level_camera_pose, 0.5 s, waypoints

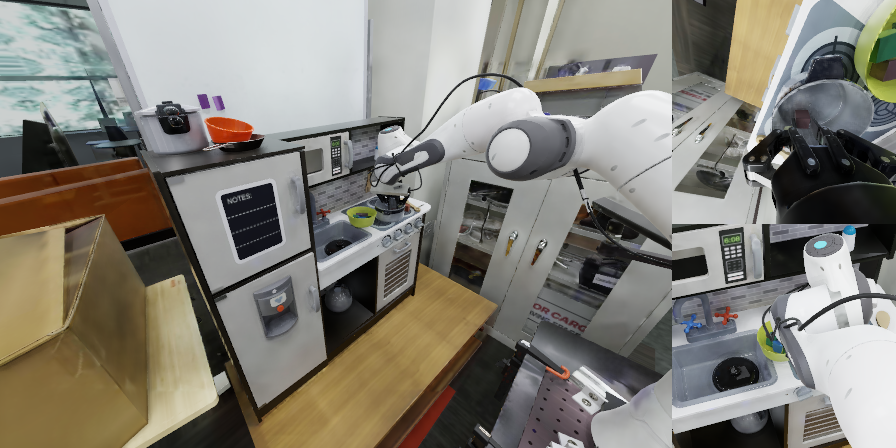R 224 446 936, 15 96 23, -90 3 44, 31. Camera 479, -3 48 88, 100 5 0
R556612484515596523410503544031

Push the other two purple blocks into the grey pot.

R553599481515596523410504544031
